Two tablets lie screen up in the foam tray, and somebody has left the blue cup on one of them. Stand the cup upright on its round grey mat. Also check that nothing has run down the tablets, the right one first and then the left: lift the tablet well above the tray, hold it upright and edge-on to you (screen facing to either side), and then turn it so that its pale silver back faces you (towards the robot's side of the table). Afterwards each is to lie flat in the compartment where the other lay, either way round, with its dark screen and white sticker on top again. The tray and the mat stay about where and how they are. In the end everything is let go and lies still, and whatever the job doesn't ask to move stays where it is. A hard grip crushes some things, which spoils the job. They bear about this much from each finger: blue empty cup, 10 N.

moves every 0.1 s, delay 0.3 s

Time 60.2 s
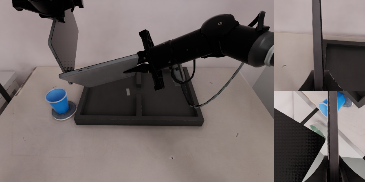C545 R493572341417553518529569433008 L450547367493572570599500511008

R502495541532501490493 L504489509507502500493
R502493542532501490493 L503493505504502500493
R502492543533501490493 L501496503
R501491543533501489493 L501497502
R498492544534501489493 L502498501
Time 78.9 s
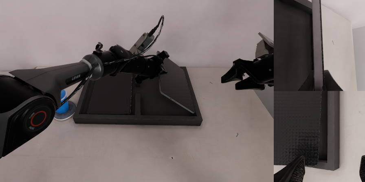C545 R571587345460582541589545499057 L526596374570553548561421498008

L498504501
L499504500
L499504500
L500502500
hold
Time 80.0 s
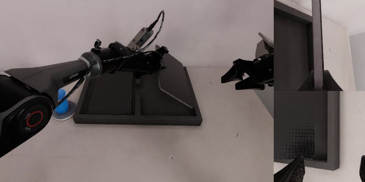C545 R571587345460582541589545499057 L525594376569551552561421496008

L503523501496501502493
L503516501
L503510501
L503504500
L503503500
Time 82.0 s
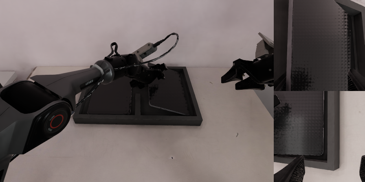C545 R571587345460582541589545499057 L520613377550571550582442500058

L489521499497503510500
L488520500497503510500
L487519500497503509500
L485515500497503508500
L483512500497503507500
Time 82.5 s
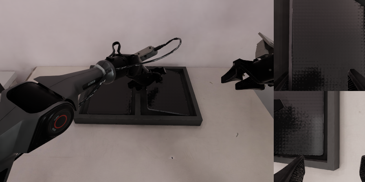C545 R571587345460582541589545499057 L518616376545577546587450499058

L484502500497503506500
L486492500497503505500
L481476497498503504500
L472469493497502505500
L459471488496502506500
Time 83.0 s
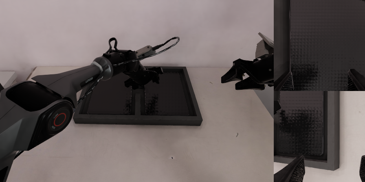C545 R571587345460582541589545499057 L515614376544579543588452499058

L452475484495501507500
L450489481495501507500
L452503478494501507500
L457514479493502507500
L458519477493502507500
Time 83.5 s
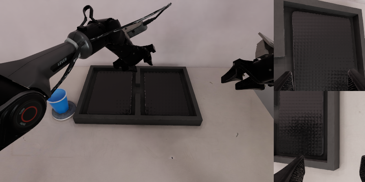C545 R571587345460582541589545499057 L504589374546577544587451496058

L458521475493501507500
L459522474493501506500
L461524473493501506500
L462526472493501505500
L465528473493500505500
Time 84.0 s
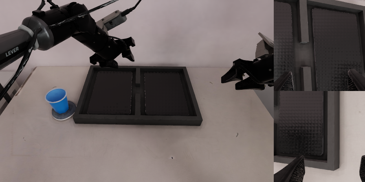C545 R571587345460582541589545499057 L488582365545578543588452496058

L474530481493500505500
L478532484493500504500
L480534485493500504500
L481535486492500504500
L483535488492500504500
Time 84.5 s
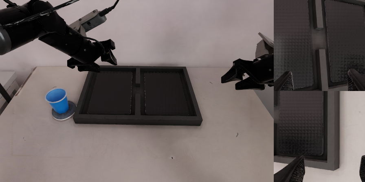C545 R571587345460582541589545499057 L478579355544578544588453495058

L485535490492500504500
L486535491491500504500
L488536492491500504500
L488536492491500504500
L488537492490500504500
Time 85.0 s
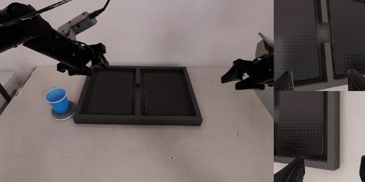C545 R571587345460582541589545499057 L473578351544577546588453495058

L489536493491500504500
L491536495491500503500
L492537497490500503500
L493537499490500503500
L494537499490500504500
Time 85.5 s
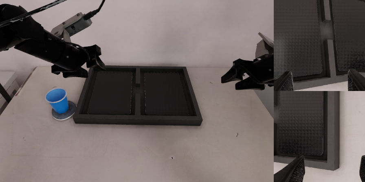C545 R571587345460582541589545499057 L471578348544577546588453495058

L494537499490501504500
L494537499490501504500
L495534498491501504500
L496526498493500503500
L497514498496500502500
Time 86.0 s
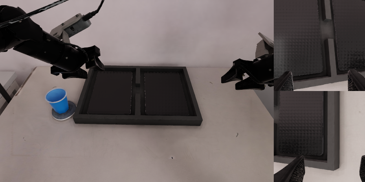C545 R571587345460582541589545499057 L470580348543578544588453496058

L499505499
L500501499
hold
hold
hold
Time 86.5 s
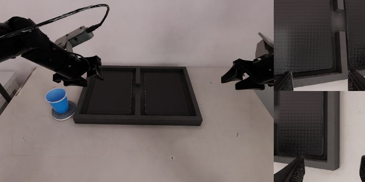C545 R571587345460582541589545499057 L469587348541582540590456498058

hold
hold
hold
hold
hold
hold
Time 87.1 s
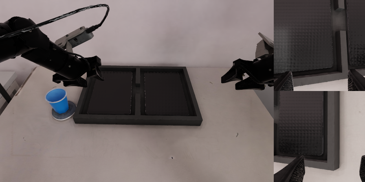C545 R571587345460582541589545499057 L469587348541582540590456499058

hold
hold
hold
hold
hold
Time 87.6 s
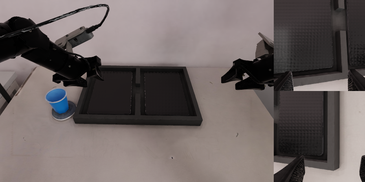C545 R571587345460582541589545499057 L469587348541582540590456499058

done
